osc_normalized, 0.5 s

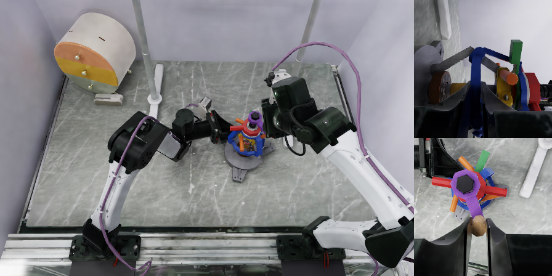R 279 -159 259, 68 18 -71, 27 -96 2, 18. L 355 -95 99, 26 -96 -1, 1 0 100, 12. Camera -175 42 954, 51 -4 -86, -1 -100 4

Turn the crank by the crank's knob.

[-0.025, 0.080, 0.000, 0.000, 0.000, 0.000, 1.00, 0.001, 0.002, -0.001, 0.000, 0.000, 0.000, 1.00]
